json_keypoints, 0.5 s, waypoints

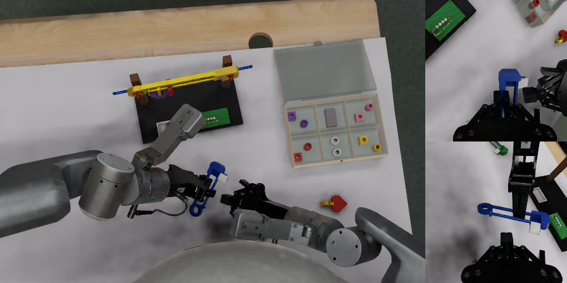R 231 -25 97, 39 73 -56, 92 -28 28, 0. L 266 15 103, 9 -56 -83, -60 -69 40, 5. Camera 133 11 1190, 19 -2 -98, -8 -100 0
{"right": {"points": [183.3, -112.9, 164.2, 221.4, -22.6, 94.3, 239.8, -28.2, 99.9]}, "left": {"points": [255.7, 82.1, 201.7, 258.6, 6.7, 107.7, 273.5, 23.7, 97.7]}}

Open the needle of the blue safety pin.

{"right": {"points": [183.9, -112.4, 163.8, 222.2, -22.2, 93.9, 240.5, -27.8, 99.4]}, "left": {"points": [254.9, 78.8, 203.1, 259.9, 3.4, 109.3, 271.9, 17.2, 101.1]}}
